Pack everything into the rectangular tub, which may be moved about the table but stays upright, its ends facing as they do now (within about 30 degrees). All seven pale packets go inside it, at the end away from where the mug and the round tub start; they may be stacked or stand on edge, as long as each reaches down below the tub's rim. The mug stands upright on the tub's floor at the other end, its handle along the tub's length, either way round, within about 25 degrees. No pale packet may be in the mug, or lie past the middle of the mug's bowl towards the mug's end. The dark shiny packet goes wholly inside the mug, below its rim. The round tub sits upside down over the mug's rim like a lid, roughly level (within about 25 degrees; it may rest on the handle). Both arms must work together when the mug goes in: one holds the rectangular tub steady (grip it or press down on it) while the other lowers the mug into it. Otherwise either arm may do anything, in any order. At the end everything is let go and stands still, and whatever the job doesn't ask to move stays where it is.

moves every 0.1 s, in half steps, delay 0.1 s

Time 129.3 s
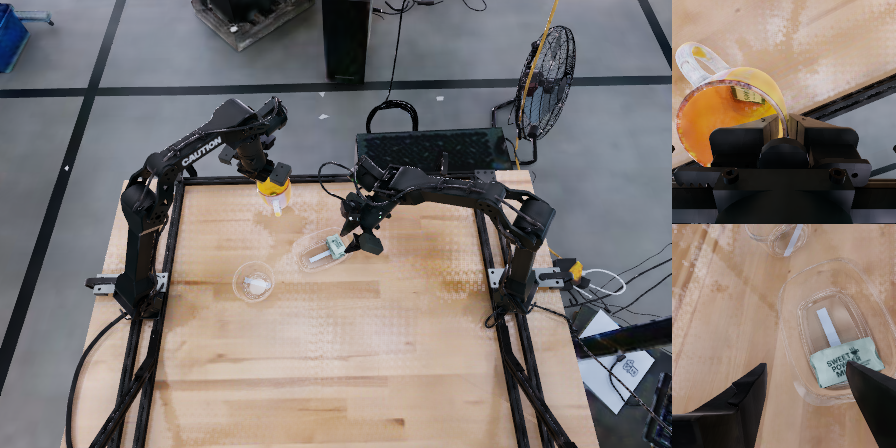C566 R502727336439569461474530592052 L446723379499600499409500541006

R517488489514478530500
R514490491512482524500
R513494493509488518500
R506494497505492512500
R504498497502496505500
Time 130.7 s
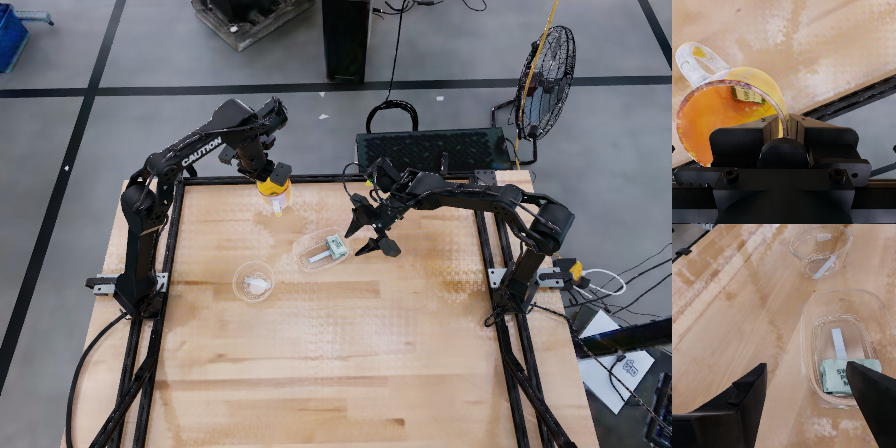C566 R505724334432559457457515589052 L446723379499600500408500540006

L512498486498484499494
L516498486501482498494
L518498482501480498494
L522496480501476498494
L523494478498472499494
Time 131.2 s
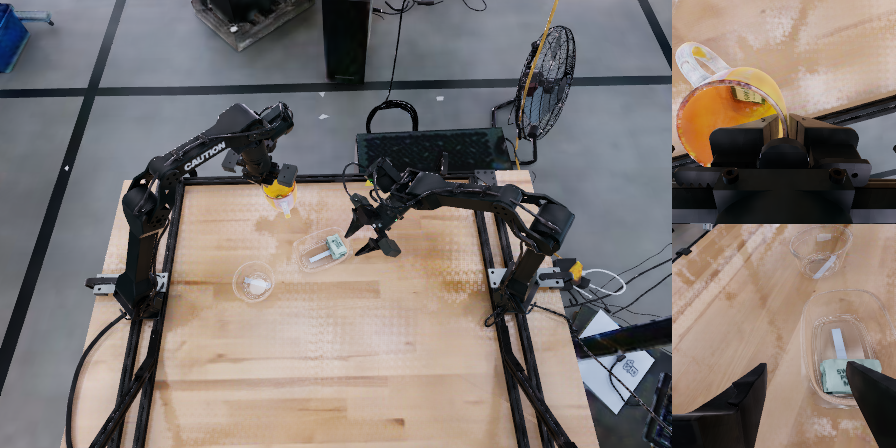C566 R505724334432559457457515589052 L450722375500600500403500524006

L525494475498470499494
L527494471499468497494
L527496469499466497494
L528496467499466497494
L528492465499464497494
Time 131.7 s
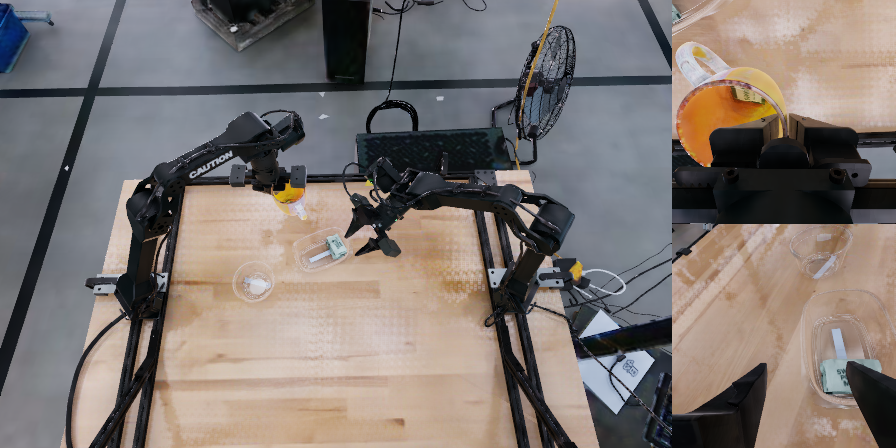C566 R505724334432559457457515589052 L456721369500600500400500499006

L528492463499462497494
L529492461499460497494
L529492461499460497494
L529492459499458497494
L527492458497458496494
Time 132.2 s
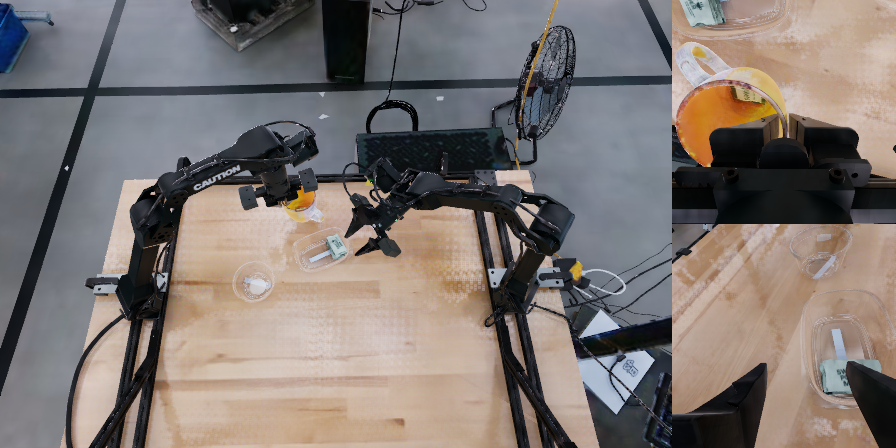C566 R505724334432559457457515589052 L464719358502600501407502463006

L525494457497458496494
L525494457497458496494
L523494456497458496494
L523492456497458496494
L521492457497458496494
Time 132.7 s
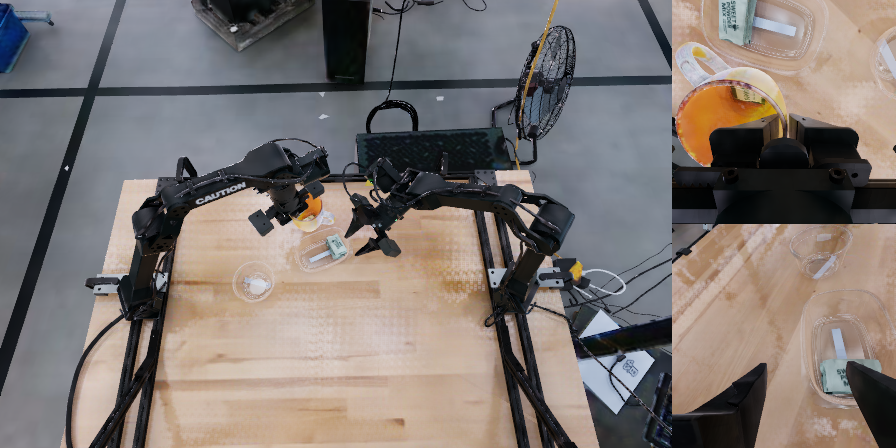C566 R505724334432559457457515589052 L470717347503600501427503432006

L521492457496460498494
L519494456496462498494
L516492456497462496494
L515494458496464498494
L513494462496466498494
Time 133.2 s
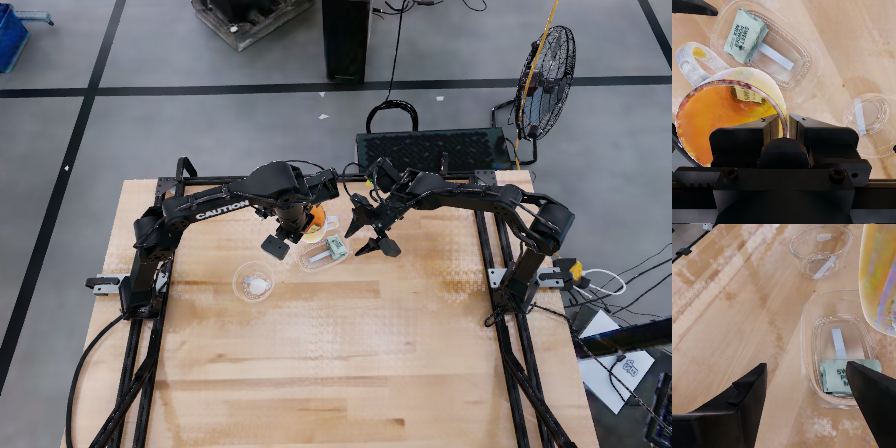C566 R505724334432559457457515589052 L475715336505600501454503411006

L511494465497468496494
L509498466496470498494
L511496467496472498494
L509496471496474498494
L507496474498476499494
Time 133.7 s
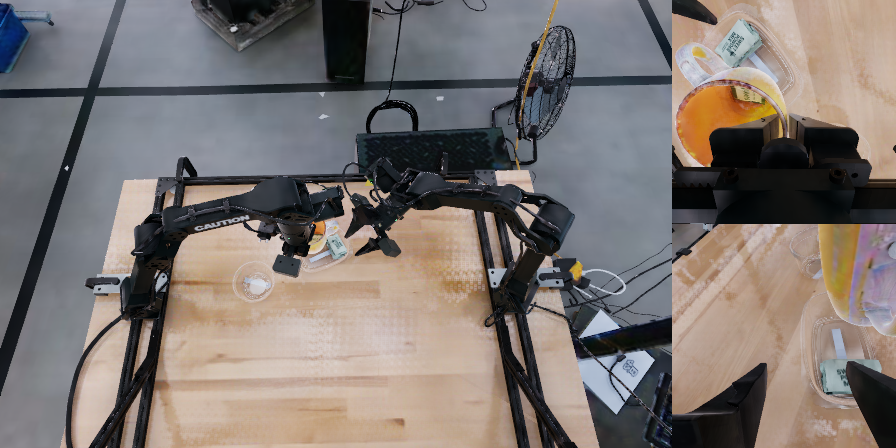C566 R505724334432559457457515589052 L477714328506600501478502403006

L505496478498480499494
L505496482498484499494
L503498486498486499494
L504498488498490499494
L501500494
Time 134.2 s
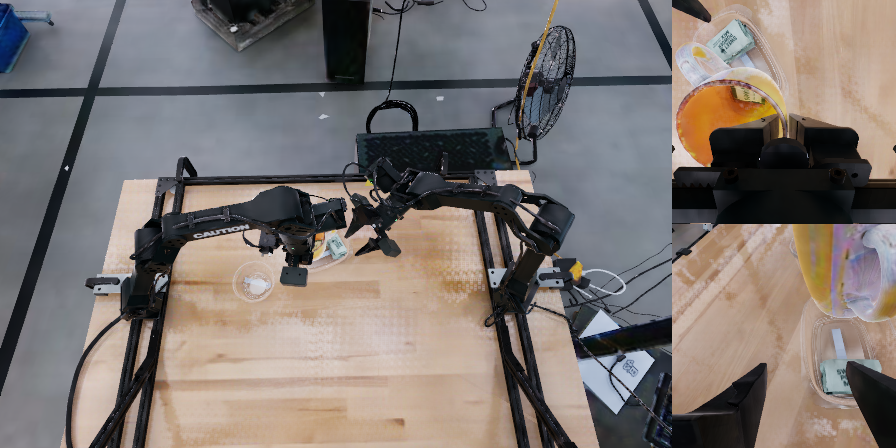C566 R505724334432559457457515589052 L478713323506600501492501400006

hold
hold
hold
hold
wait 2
R494510499500500500470 L501502498
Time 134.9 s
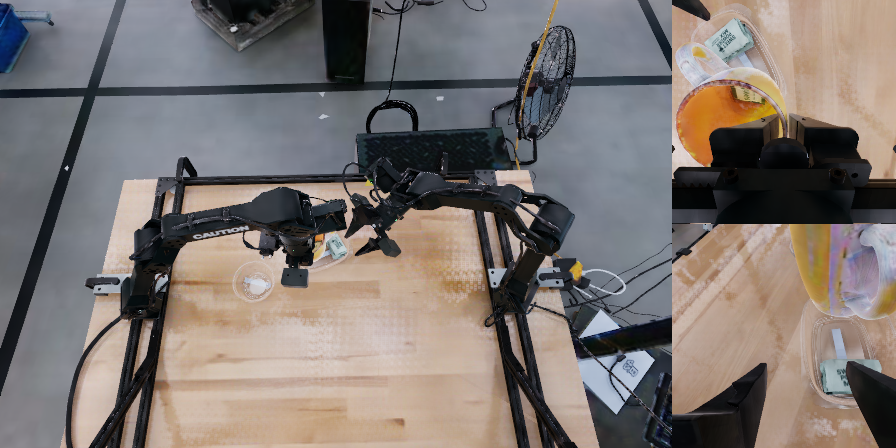C566 R505724334432559457457515589052 L478713323506600500493501400006

R489522494500502500470 L500502500
R489528492500502500481 L500504500
R489528492 L500506500
R492520494 L500504500501500503494
R494518495
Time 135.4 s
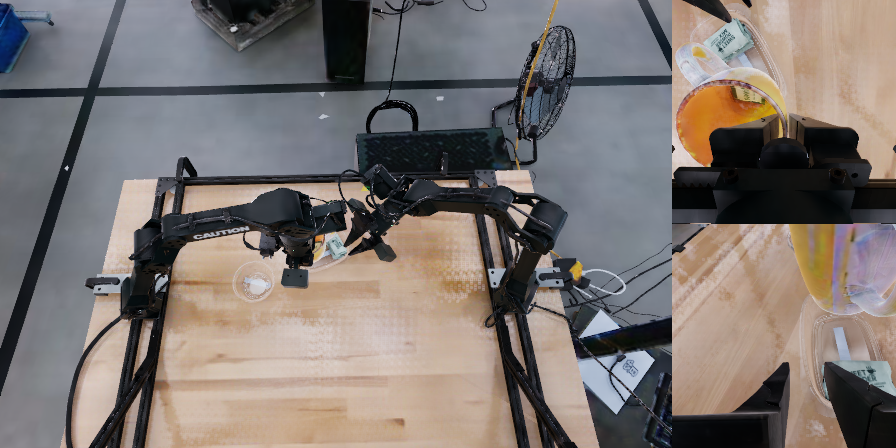C566 R503729333431559458457514589022 L479714323506600501492501400006

R492518494 L499504502
R491522495
R494520495 L499504502
R494518495500502500500
R494516495 L497502501
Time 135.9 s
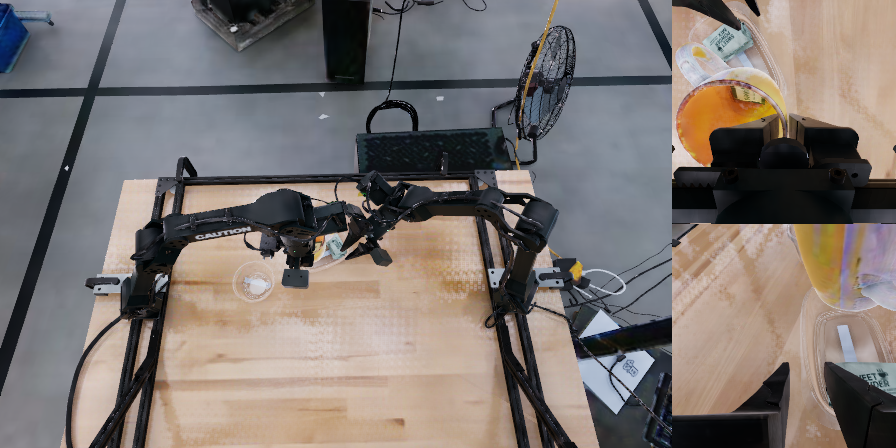C566 R501734332431559458458514589022 L478715323505600501492501400006

R495512497
R495512497 L500502500
R494510495 L502502501499500502494
R494508495 L502502501
R495508497 L499504502
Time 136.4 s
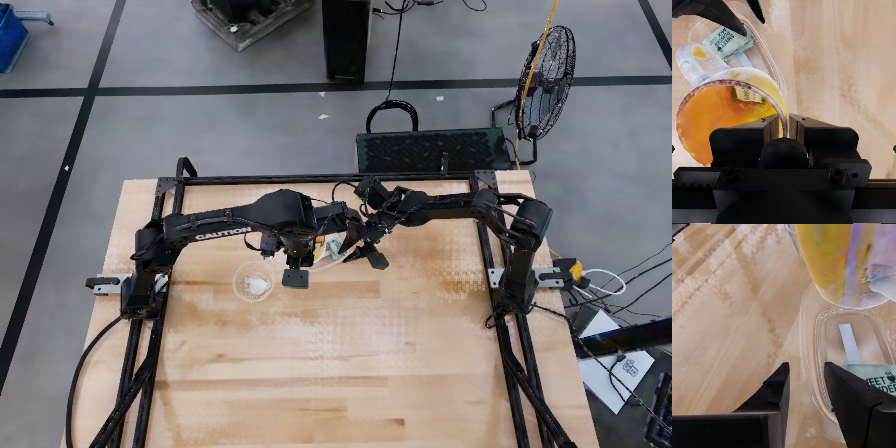C566 R499736330431559458458514590022 L478715323504600500492501400006

R495508497 L497504501
R493506496 L499504502
R493504496 L499502502
R493506496 L500502500501500503494
R494506495 L500504500
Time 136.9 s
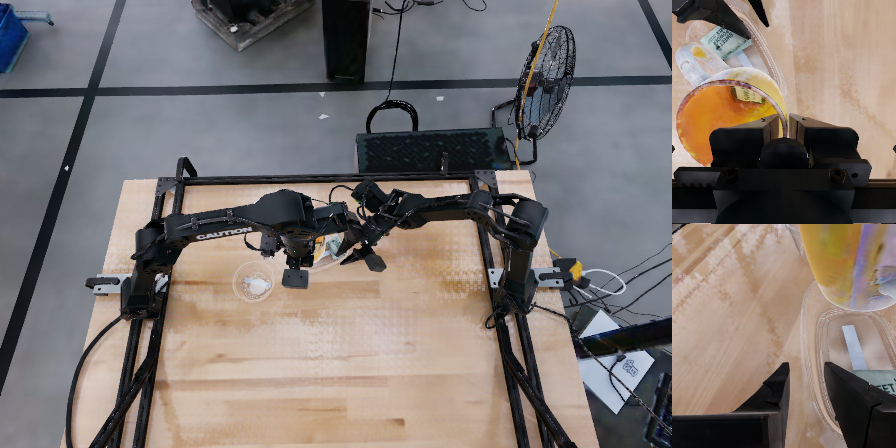C566 R498738330431559458458514590022 L478716323504600500492501400006

R494506495
R495508497 L497504501
R495508497
R495506497 L500504500
R496502498
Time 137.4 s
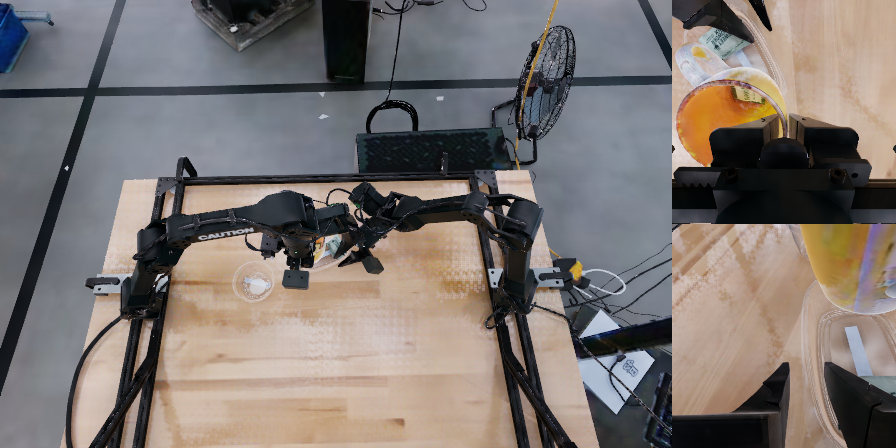C566 R496739329431559458458514590022 L478716323503600500492501400006

R498502499500500500478
R497500501500500500478
R499500502500500500490
R502500501500500500492
R501500498500500500492
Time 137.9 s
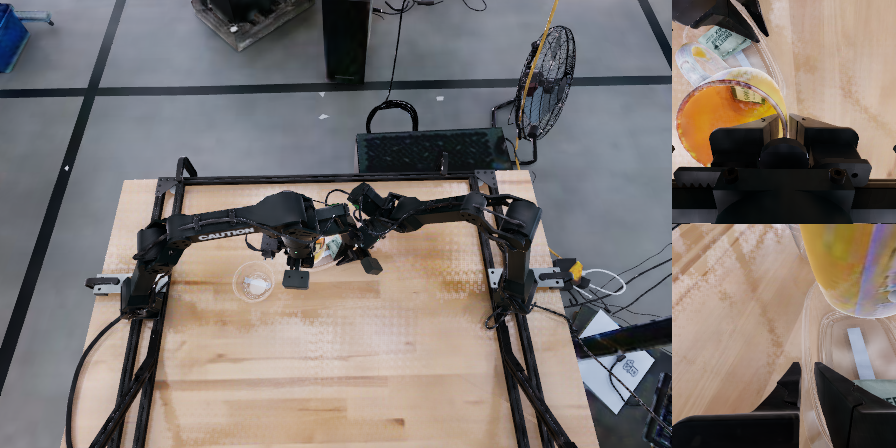C566 R496739329431559458458514590009 L478717323503600500492501400006

R501502498500502500492
hold
hold
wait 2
L498508504498498504494
L497520505498498508494
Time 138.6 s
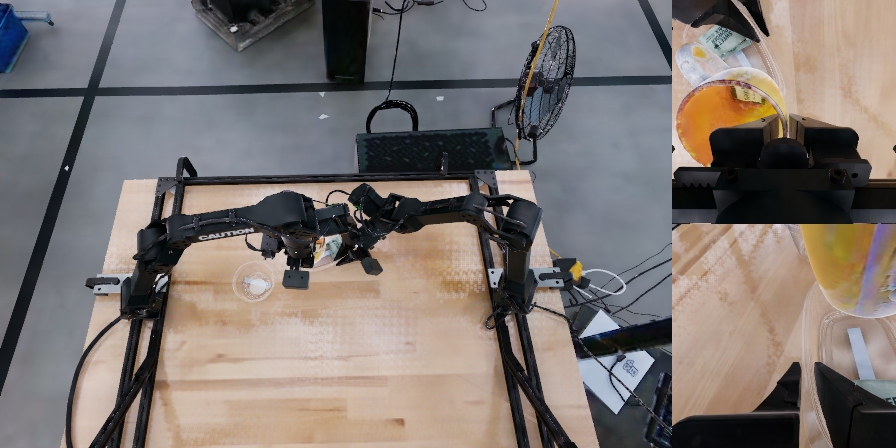C566 R496739328431559459459514590009 L478717323503600500492501400006

L500528504498498508494
L504528502
L505530503
L504520502
L502520501
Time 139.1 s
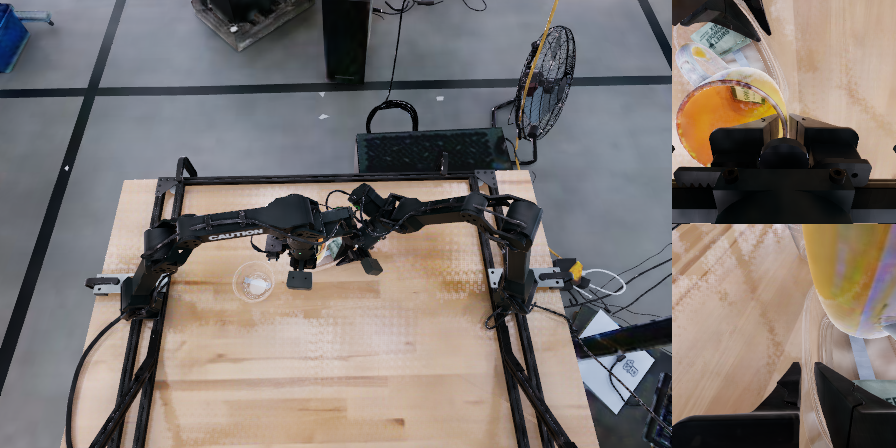C566 R496739328431559459459514590009 L479723324500600500493500400006

L504524502
L503530504
L502520501
L504516502
L504516502
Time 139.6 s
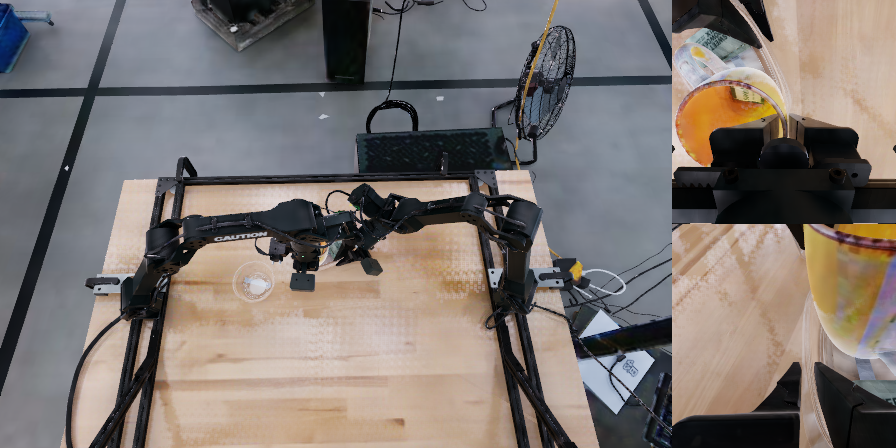C566 R496739328431559459458514590009 L479728324500600500493500400006

L502518501
L502514501
L500508500500500500521
L500504500500500500521
L498504499499500502516
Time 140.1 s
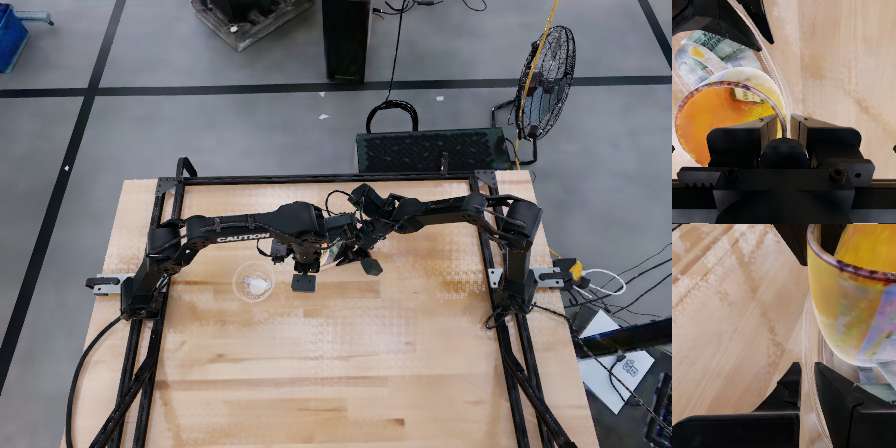C566 R496739328431559458458514590009 L480731325500600500493500400024

hold
hold
hold
hold
R499500502501500498514
R500500500500498500514
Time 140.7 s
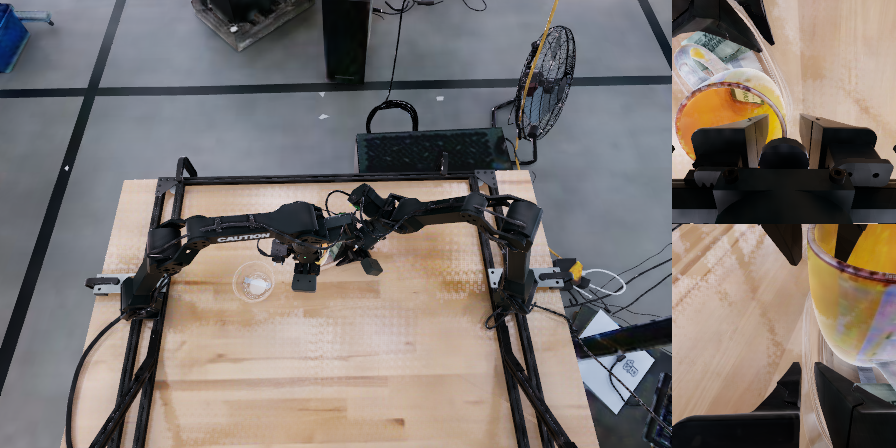C566 R496739328431559458458514590009 L480731325500600500493500400025

R500500500500500500511
hold
hold
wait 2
R506492505 L500486500
R514484507 L500476500
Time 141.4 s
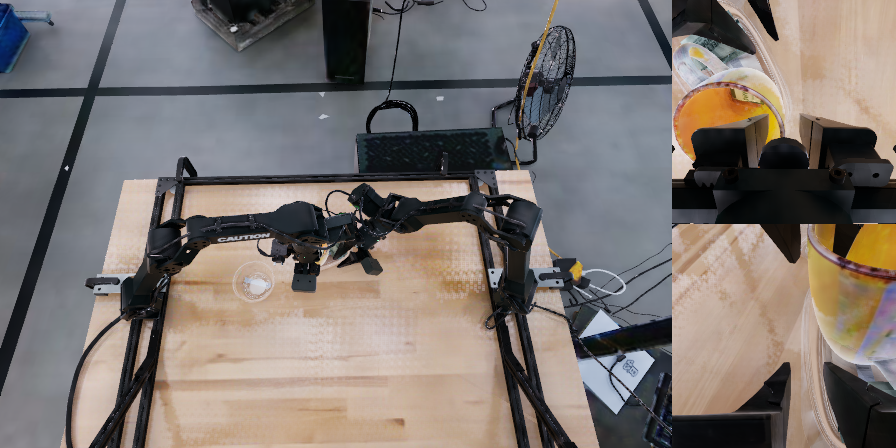C566 R496739329431560459459515590021 L480730325500600500493500400025

R519482512 L499468502
R518482509 L500468500
R512486507 L501476498
R512484507 L498478499
R516480508 L498476499
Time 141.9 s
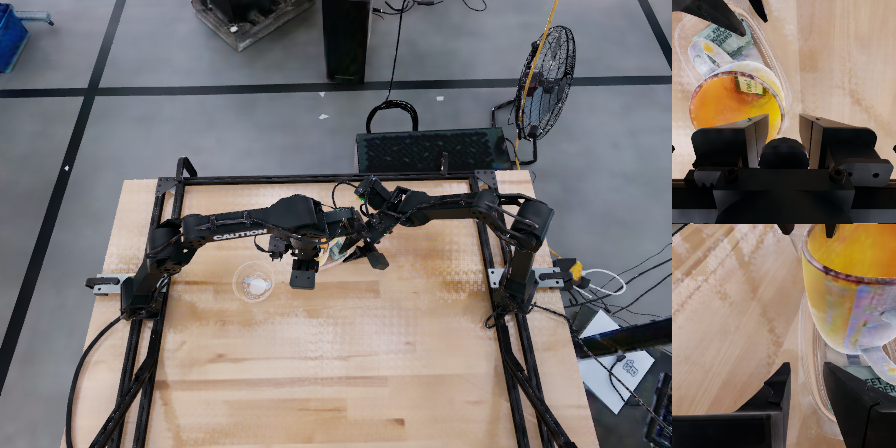C566 R500735331431560459459515590021 L480724325499600500493500400025

R518478509 L498470499
R511484508 L500478500
R504492505 L500492500
hold
hold
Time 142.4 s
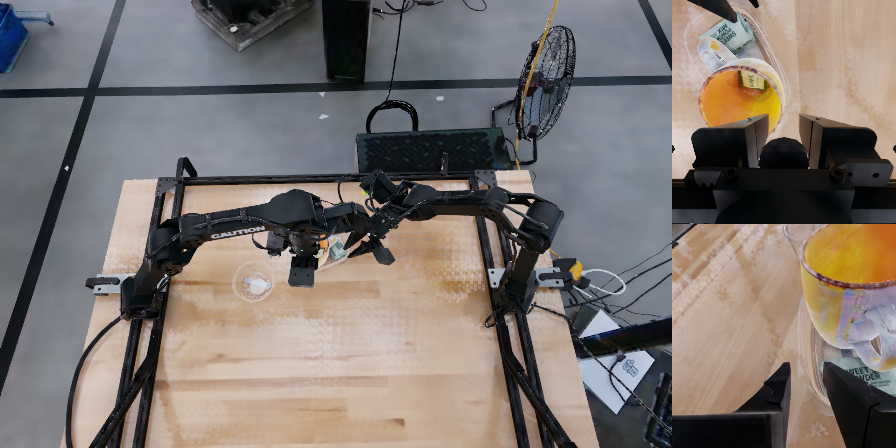C566 R503732333431560459459515590021 L479720325499600500493500400025

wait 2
L498498499
L494496495501506498500
L486496493502512496500
L479496489504518497500
L472496485504524497500
L463496480505528496500
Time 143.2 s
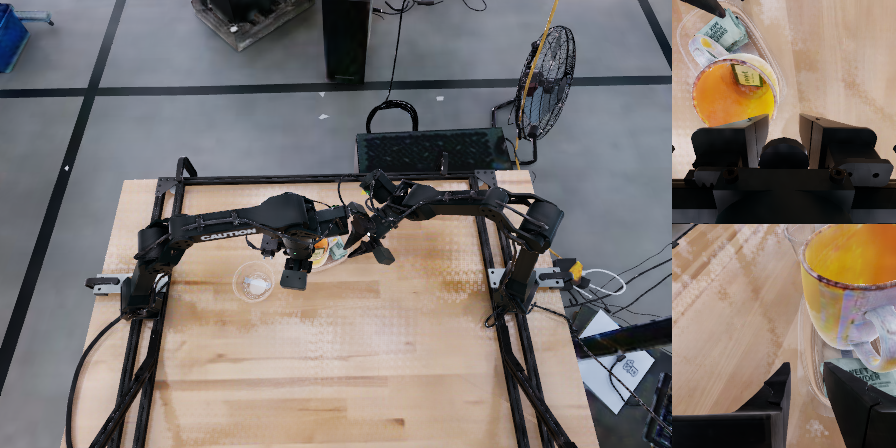C566 R503732333431559459459515590021 L475719322501600501482501402025

L458498478505532496500
L450500478507534495500
L444504477507536495500
L439512475507538495500
L434518475509538496500
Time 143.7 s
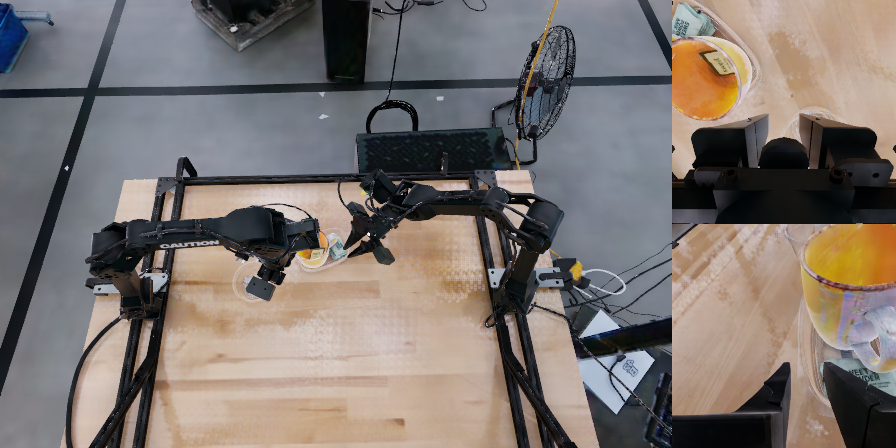C566 R503732333431559459459515590021 L462719317507600504454507412025

L432522478509538496500
L432526480509538496500
L432532483509538496500
L434534483509536496500
L438536485508532497500
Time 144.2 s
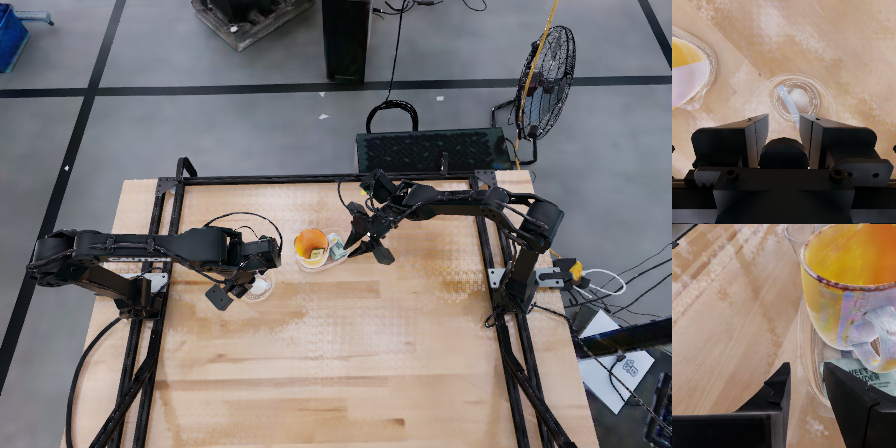C566 R503732333431559459459515590021 L447724312513599508430514430025

L445534489508528497500
L453532491506524497500
L461528493505520498500
L471522496504516500500
L484512496503508499500
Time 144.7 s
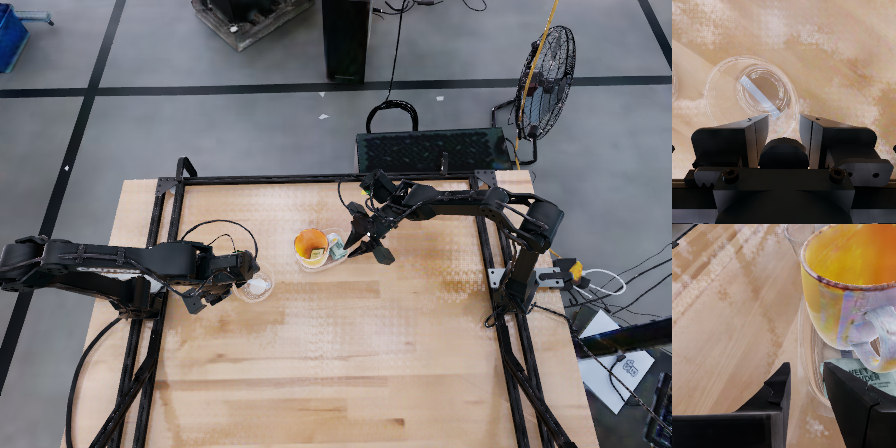C566 R503732333431559459459515590021 L434732309517598510416519449025

L494506499
hold
hold
hold
hold
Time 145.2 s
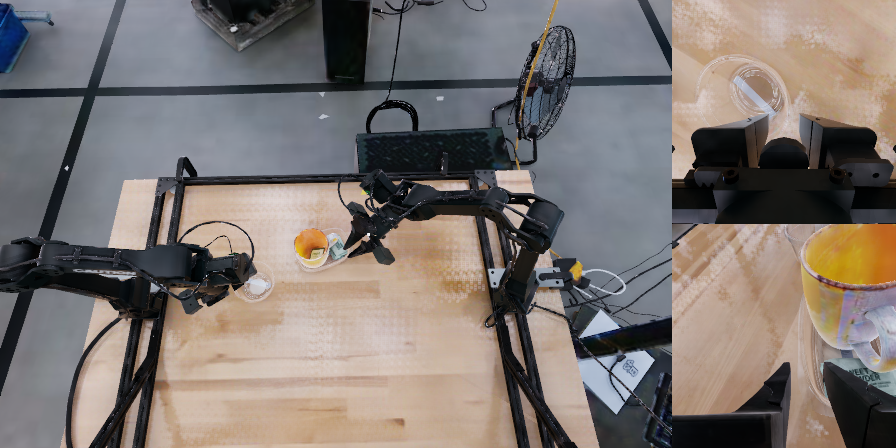C566 R503732333431559459459515590021 L433733309518598510416520450025

R497496501506498501500
R491488500523494508500
R483474502545488517500
R476462503565484523500
R470444505580482528500
R469426504590482531500
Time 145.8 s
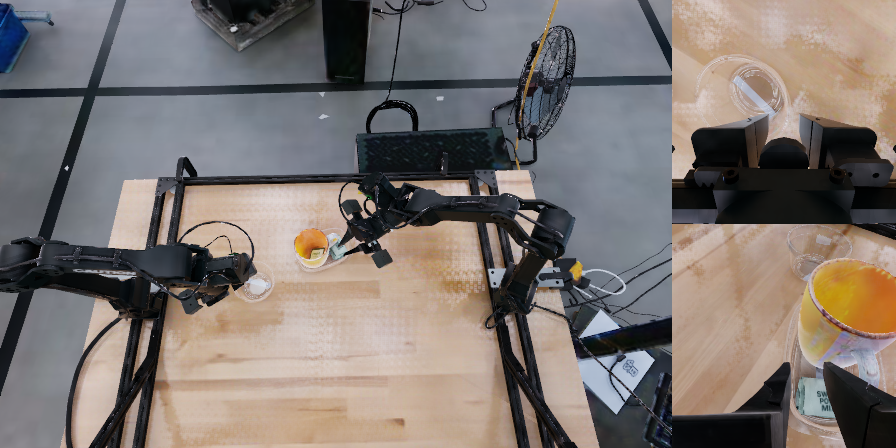C566 R499726333427563473451478584021 L433733309518598510416520450025

R473412504593486533500
R478400502592490531500
R488396501587494528500
R496398498577498525500
R504410497563502522500
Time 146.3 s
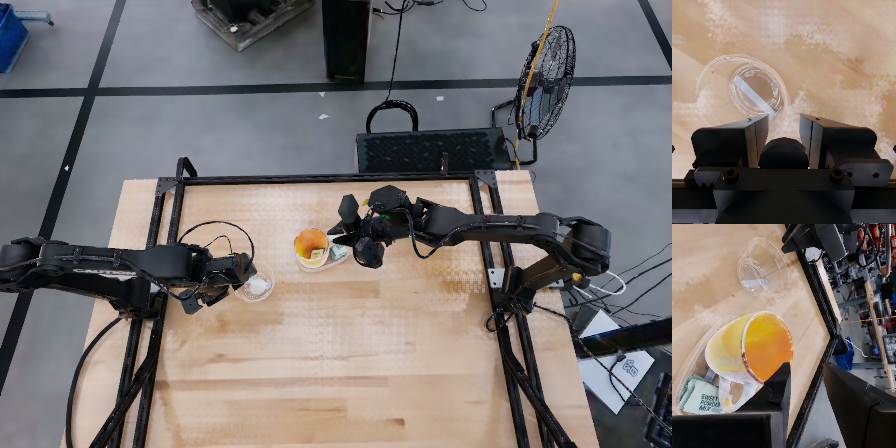C566 R493701333412546512459413528021 L433733309517598510416520450025

R506430497546504515500
R505458498528502508500
R503484499512500504500
hold
hold
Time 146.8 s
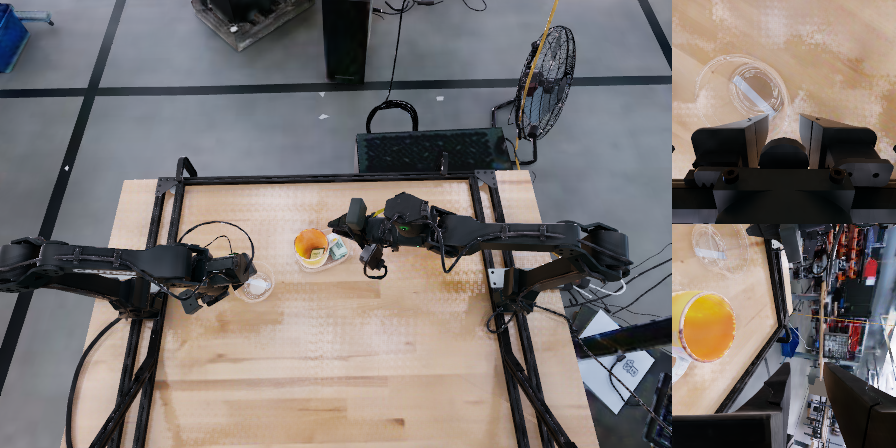C566 R494691333409535522466406508021 L433733309517598510416520450025

hold
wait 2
L502510501
L502524501
L502518501
L502516501
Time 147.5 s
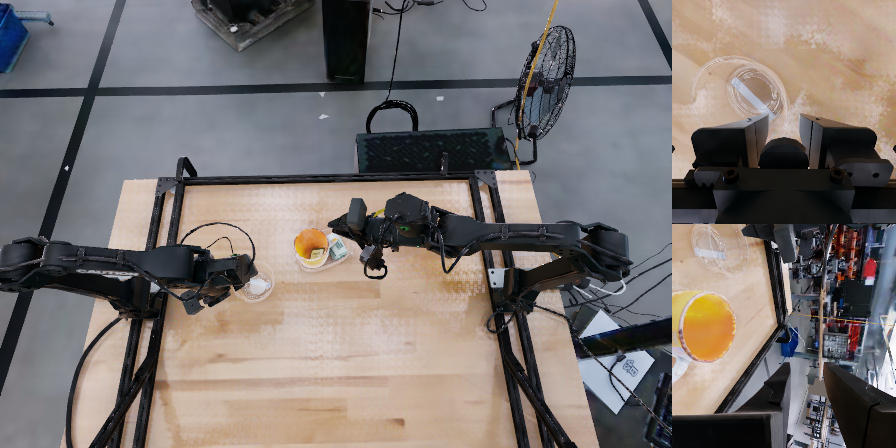C566 R494691333409535522466406508021 L434735309518598510416520450025

L502520501
L502526501
L502522501
L502518501
L502512501
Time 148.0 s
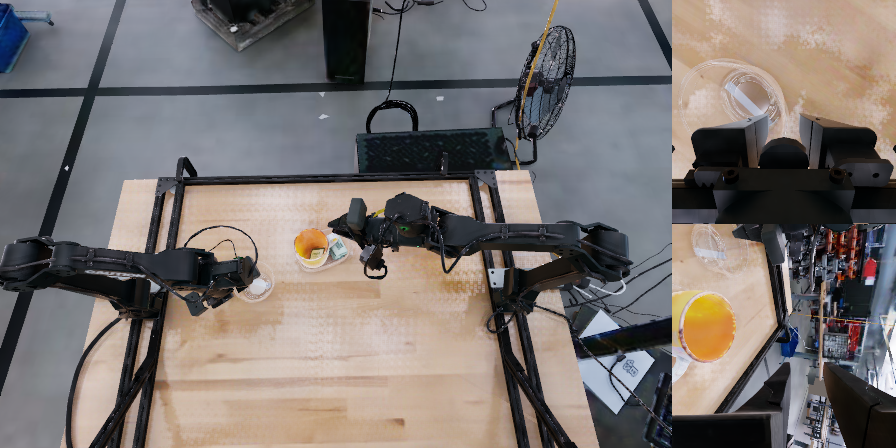C566 R494691333409535522466406508021 L434741310518598510416520450025

R499500502500502500540 L501504498500500500474
R500500500500500500540 L501500498500502500474
R500498500500500500540 L498500499499500502486
R498500499500500500526 L499500502500500500494
R500498500500500500514 L500500500500500500494
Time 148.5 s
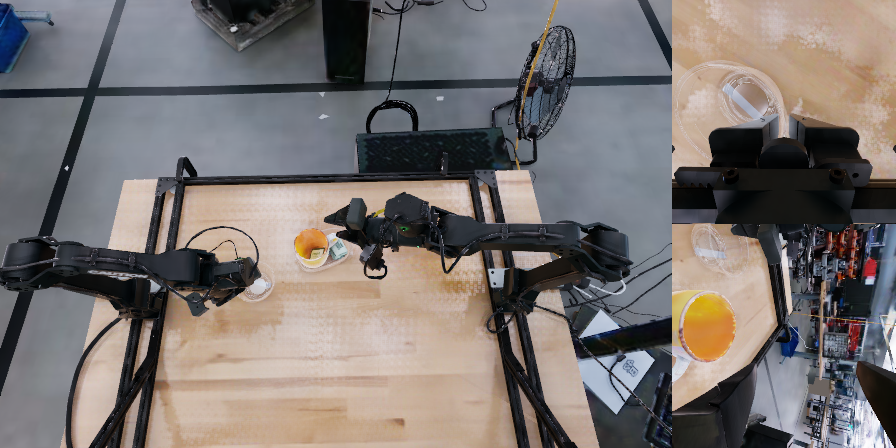C566 R494691333409535522466406508075 L434741310517598510416520450007

L501500498500500500494
L500500500
hold
hold
L497496496
L494492495
